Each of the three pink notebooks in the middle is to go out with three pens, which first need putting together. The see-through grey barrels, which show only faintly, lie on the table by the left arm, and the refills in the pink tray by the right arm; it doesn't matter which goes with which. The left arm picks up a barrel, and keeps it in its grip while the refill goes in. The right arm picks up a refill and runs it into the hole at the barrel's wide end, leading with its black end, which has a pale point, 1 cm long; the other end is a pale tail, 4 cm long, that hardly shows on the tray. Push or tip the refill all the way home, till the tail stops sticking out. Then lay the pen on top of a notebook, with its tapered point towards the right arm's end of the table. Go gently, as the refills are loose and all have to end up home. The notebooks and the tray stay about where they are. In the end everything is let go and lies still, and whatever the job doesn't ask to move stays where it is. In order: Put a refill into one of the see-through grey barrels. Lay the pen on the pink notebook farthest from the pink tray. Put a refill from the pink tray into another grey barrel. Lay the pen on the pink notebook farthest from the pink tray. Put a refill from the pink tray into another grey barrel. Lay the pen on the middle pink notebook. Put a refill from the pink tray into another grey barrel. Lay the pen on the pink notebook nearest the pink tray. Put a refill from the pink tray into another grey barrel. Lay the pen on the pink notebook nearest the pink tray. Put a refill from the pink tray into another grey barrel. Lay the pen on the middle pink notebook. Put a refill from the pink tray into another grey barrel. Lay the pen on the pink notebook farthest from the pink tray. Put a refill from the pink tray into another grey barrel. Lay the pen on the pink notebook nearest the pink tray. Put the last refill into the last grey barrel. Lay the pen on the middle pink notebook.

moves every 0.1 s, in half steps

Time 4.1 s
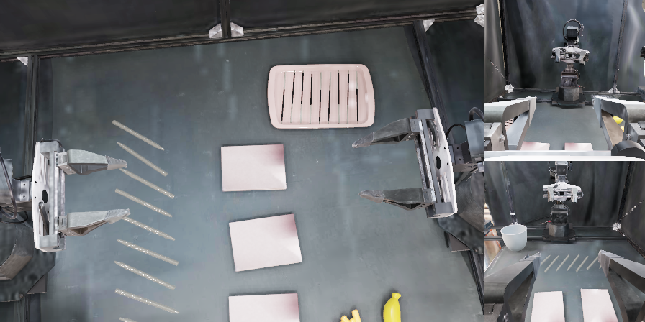C571 R538662301400499494494498600063 L459660296599499514486503599063

R500500500504500496500 L500500500501500506500
R500500500509500491500 L500502500503500512500
R500502500518500482500 L500500500507500525500
R500498500525498477500 L502498500510502533500
R500506500529496473460 L500510500510502537465
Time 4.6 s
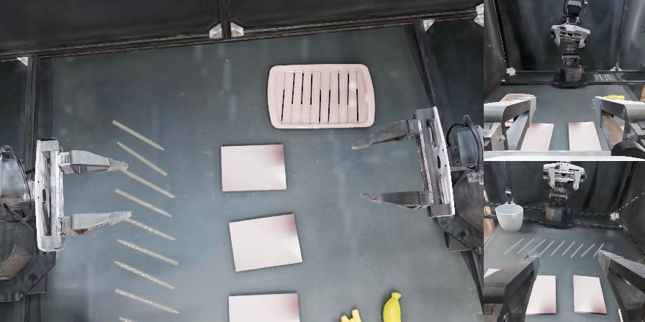C571 R538665302401514494492486599056 L458664296598517514487497599057

R500514500531496471460 L498520500512504540465
R500526500531494471461 L498536498511506542478
R500538498531492471480 L498550498511506542500
R500544500529488471492 L498556498508508541500
R500546504530486469500 L498560498508508541500
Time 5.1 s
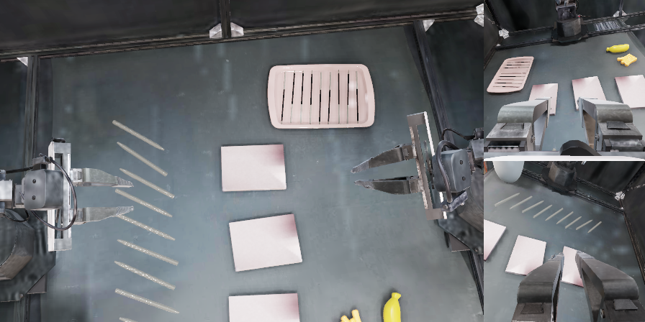C571 R540675303408538495479463591010 L457677296587548513494485599028

R497546524524488468500 L498558504508508541500
R498546538521490470500 L497560510508510541500
R494542554515492472500 L496554516506510539500
R493538560513490475500 L498550518502508534500
R492526551508492481500 L500534514501506524500
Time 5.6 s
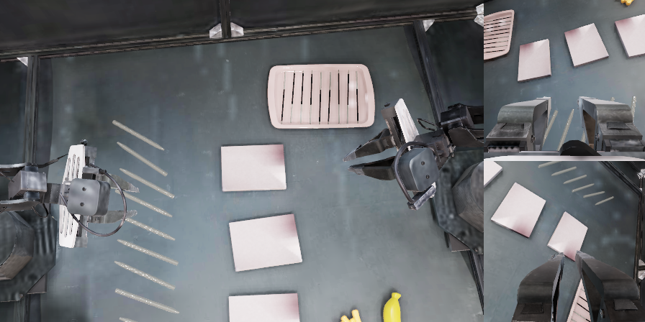C571 R541687314420560496460452578010 L455693298568572510507479598028

R492524551506492483500 L500534514501506524500
R492524553510488481500 L500536514501506526500
R494524556510492483500 L500532516502506522500
R491524559512490483500 L500534516503508525500
R491528561514486481500 L502536518503510527500
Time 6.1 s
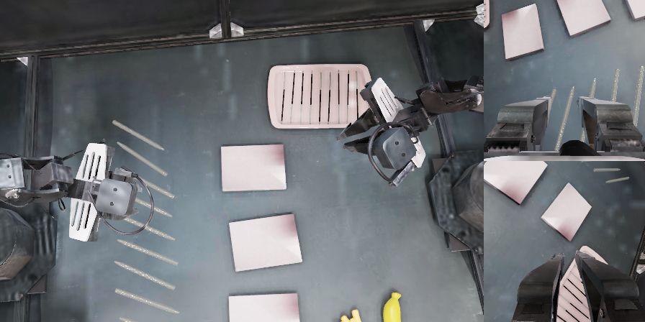C571 R541695326432573496445452568010 L453704301551586508518481597028

R492524557512488481500 L502534516501508524500
R493526562512488481500 L502534518502508522500
R493530564512484479500 L502538516501510524500
R493526562512486481500 L502532514502510522500
R493526562512484481500 L503534512499510524500
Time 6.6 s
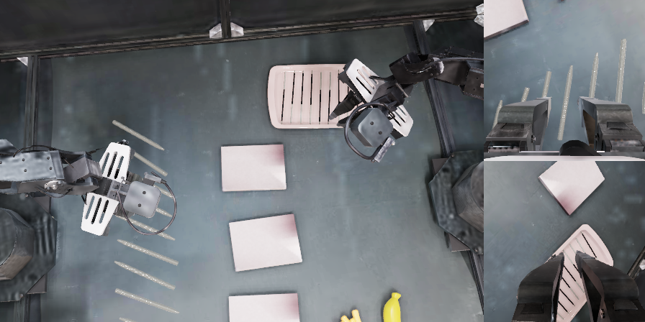C571 R540704340446584496430457557010 L451715304531595505529485595028

R493528564512482481500 L503536510499510526500
R493524560510484483500 L505532509499510524500
R495526564510484481500 L505526507499510524500
R493528566512482479500 L506524503499512526500
R493524562510484481500 L506518501500512522500
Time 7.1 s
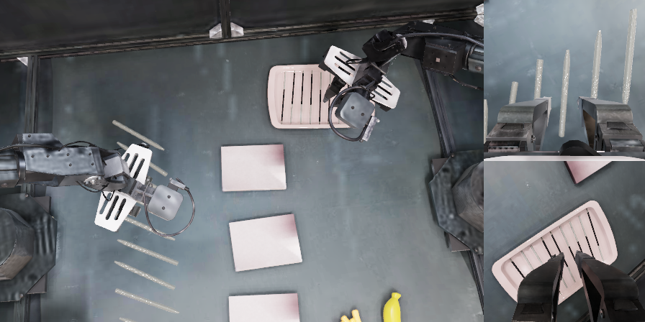C571 R540713354462592497416467543010 L449724306509600502537494593028

R495526560510482481500 L508510499500512518500
R496528556510480479500 L508504499498510514500
R495522546508482483500 L510500497499508510500
R496520536508482483500 L510494497
R497518530508482483500 L511490495
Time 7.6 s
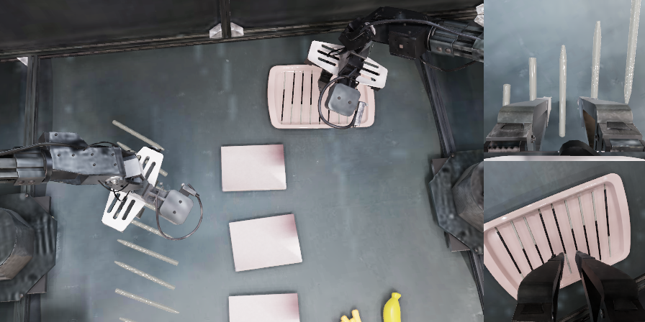C571 R541721365478597497407479530010 L449727306498600501541500591028

R495514524508484485500 L512488497
R494508515505486489500 L512488497
R493504507505484489500 L512488497
R494502503506484487500 L508490497
R492502501506482487500 L506492499
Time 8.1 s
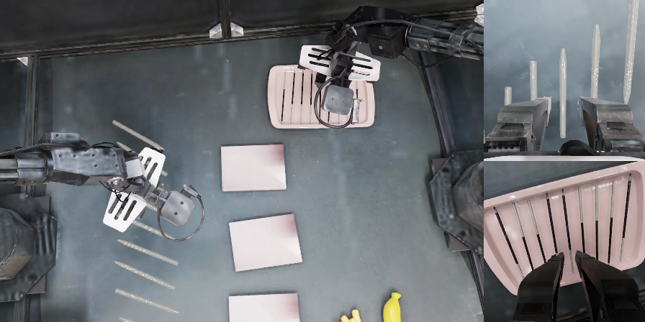C571 R542726368490600498402491519010 L450726306499600501542499591028

R492500499504482486500 L504494500
R492498499503484488500 L504496500
R494498499503486488500
R492492499503490494500
R492486499502494498500
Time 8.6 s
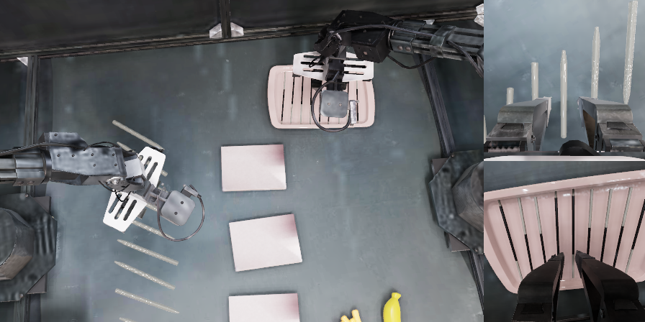C571 R542728368500600499401500511010 L450726306500600501543499590028

R490484499
R490484497
R490484497
R490484497
R492484499
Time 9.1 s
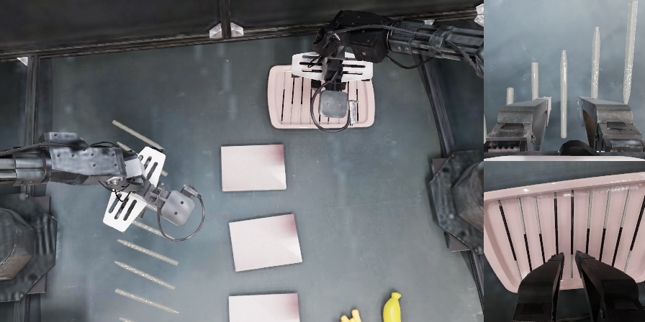C571 R541728368501600499400501509010 L450726306500600501543499590028

R494486501
R496490502
R498494502
hold
hold
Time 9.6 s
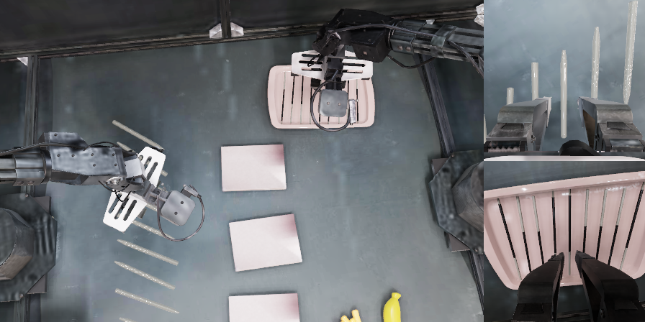C571 R541727368499600499400500509010 L450726306500600501543499590028

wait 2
R500504500 L496502502
R500508502 L494500503
R500520504 L487508505500498500500
R502532504 L479518508
R504538502 L477528508
R508536499 L481532506
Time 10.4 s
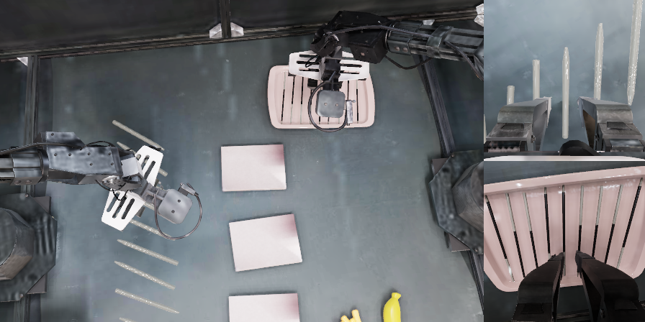C571 R539729369497600501400497509010 L450727307502600502542498591028

R510534497 L484532502
R513532495 L484528500
R515528496 L484526500
R515524496 L484528500
R513522495 L484528498
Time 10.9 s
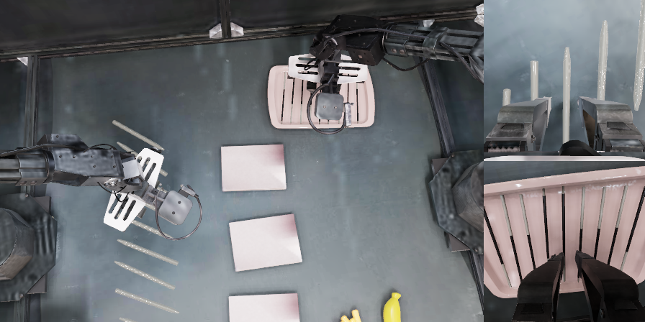C571 R539731369497600501400497509010 L450731307502600502542497591028

R513522495 L484524500
R515520496 L484522500
R515518496 L484518498
R515518496 L484516498
R513516495 L484514498
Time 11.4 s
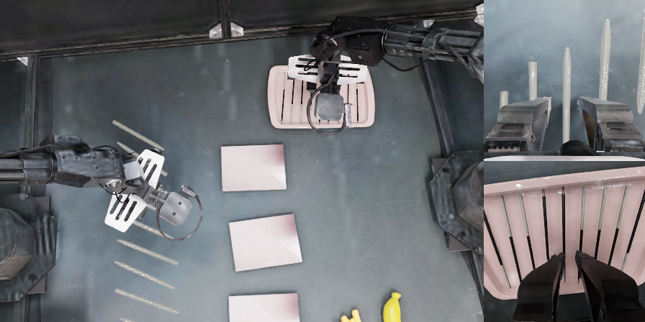C571 R539732369498600501400497509010 L450733307502600502542497591028

R513516495 L484512498
R510512497 L484512498
R506508499500500498490 L484512498
R504506498500500500490 L488508501
L492504499
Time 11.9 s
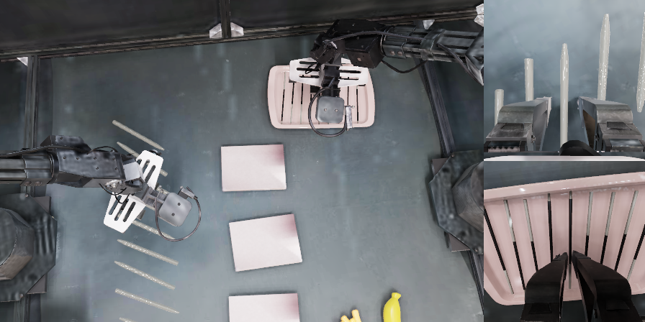C571 R540734369499600500400499508002 L448734307501600502542498591028

L494504499
L496504500
L498502500500500500472
L498502500500498500472
L496502502500500500485
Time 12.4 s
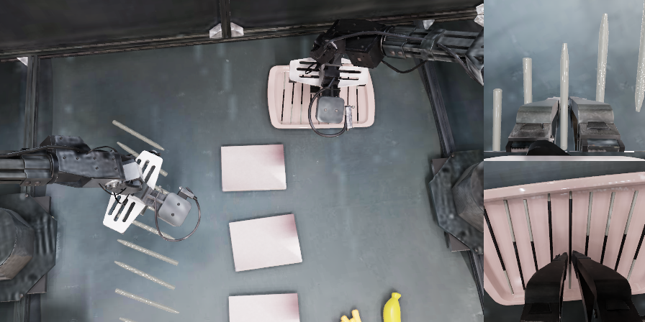C571 R540734369499600500400499508002 L448734307501600501542499591007

L498502502500500500494
L498500502500500500494
L498500502500498500494
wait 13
R502496500 L500496502502500498494
R500492502 L504492504
R495478506504500504498 L509480505503500492494
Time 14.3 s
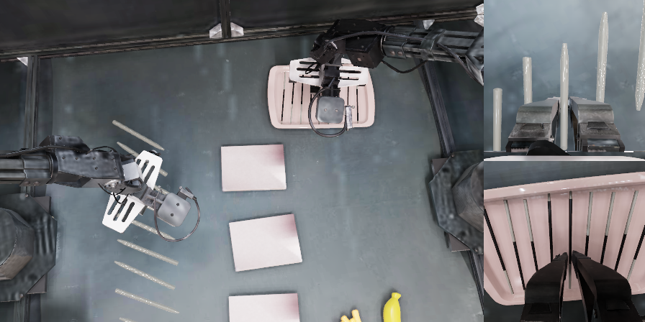C571 R540734368499600500400499508002 L448733307501600501542498591007

R493468507505500507498 L517466506504498486494
R485452510511500513498 L525456507508502481494
R481442510512498517498 L529450507511504477494
R476438501517492526498 L536452504517514476494
R473436493523488533498 L540456500523522476494
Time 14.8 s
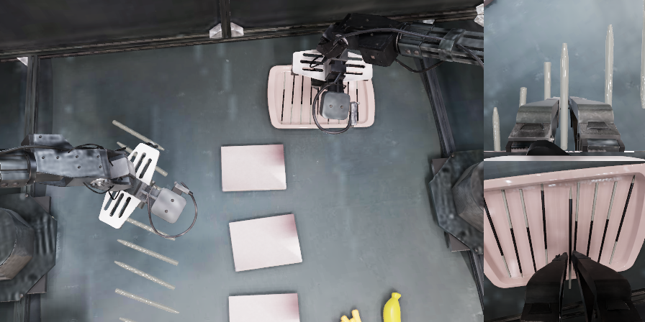C571 R538725370488599508401488506002 L452726309513599509545486588007

R466428482526484535498 L547456493528528479494
R459422469526482537498 L553456492530530479494
R469444474519486524498 L541466492520522486494
R469444474519488524498 L541464494520520486494
R467438472521486527498 L549458497526522485494
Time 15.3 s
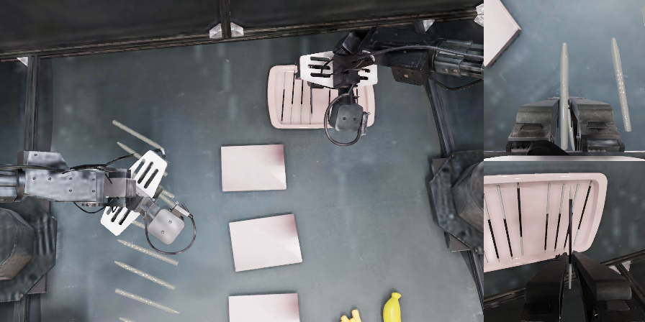C571 R532713365467592521406468492002 L458720309524594523558467574007

R470442477517490524498 L547460493522520486494
R469440474519490524498 L555456492522522484494
R465434472523488527498 L561448497526522483494
R469442474520488522498 L555454494522518484494
R469440472522488523498 L555452490524520487494
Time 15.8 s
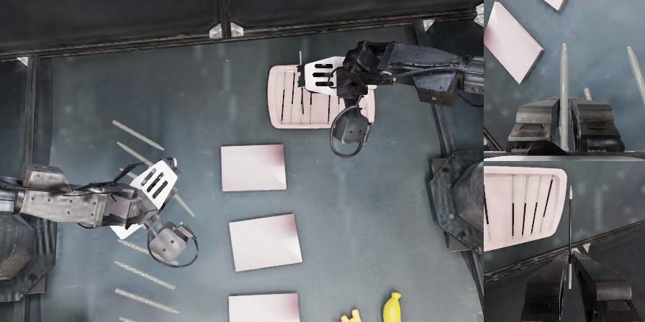C571 R526701360450581531413455478002 L466714309534587535566452557007

R467432472525490525498 L557450492528522487494
R469442474522490523498 L549456491523518489494
R467440472524488523498 L551456492523518489494
R467434472527488525498 L557452492529520489494
R469444472522488521498 L549460489523518491494
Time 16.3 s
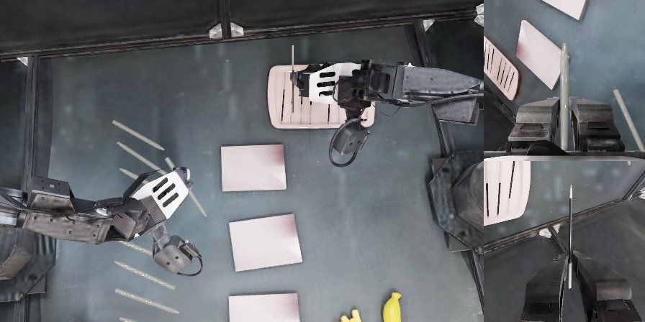C571 R520688356436565540423446465002 L474708309542578546571440536007

R467440468524488521498 L552456488525518491494
R465434470528490523498 L555452492529518489494
R469442470526488519498 L549456489523514491494
R468440466525488515498 L552454488525516491494
R467432468523490515498 L556450488529518491494
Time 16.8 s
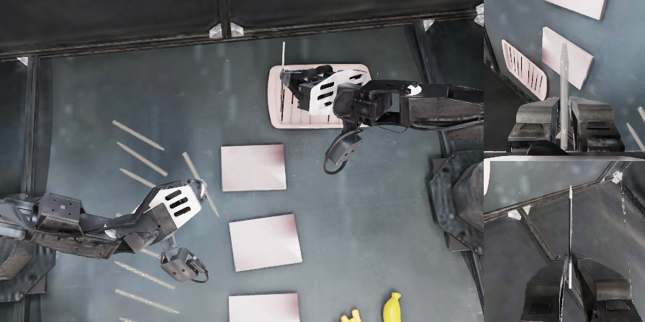C571 R515677350427550546432444453002 L481702309549567555574434514007

R469440470517492512498 L550454487523516492494
R467430470509494509499 L550454485520516498494
R463424468503498506498 L554450488522520504494
R467434472501498506498 L545456489518516504494
R467434468 L548454487517520508494
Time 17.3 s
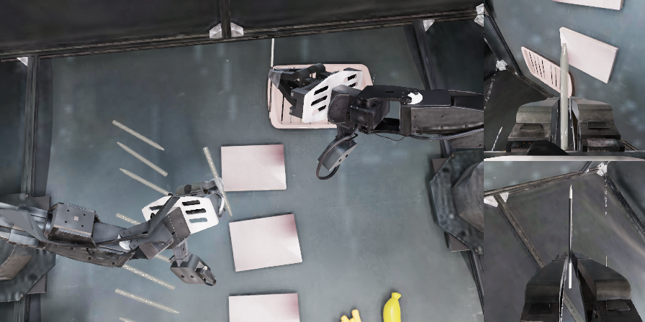C571 R509666345424544548435445448002 L489696308553561559578438493007

R465434468 L552450486517522512494
R469444472 L544456487513516508494
R471454471 L545454489513518508494
R473456469 L552450488519522512494
R476470465 L550450487519524514494
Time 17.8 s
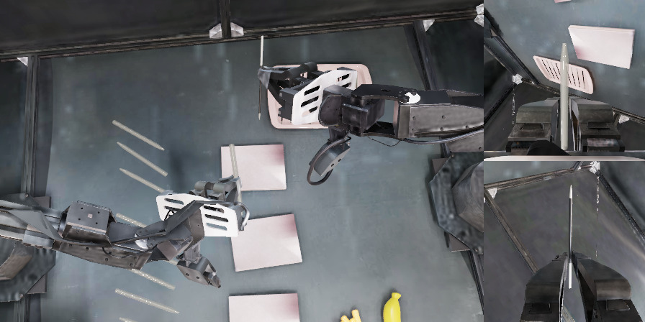C571 R505657340424545548435445448002 L497690307554560559584453471007

R481484468 L539456490515520512494
R485492474 L531462489511516507494
R488494479 L525468493508508501494
R490498481 L519472494504504498494
R490500481 L517472494502504496494
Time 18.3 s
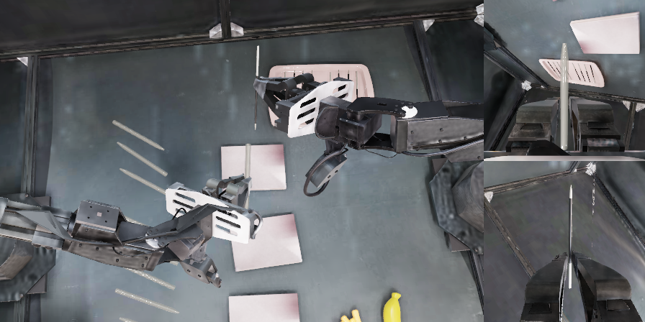C571 R504657336424544547435444448002 L501688306554561559584464460007

R492504485 L515474494501504494494
R494504485 L513474493501502494494
R493504487 L513474495501500494494
R493502487 L511476495499500494494
R493500491 L509482495499500494494
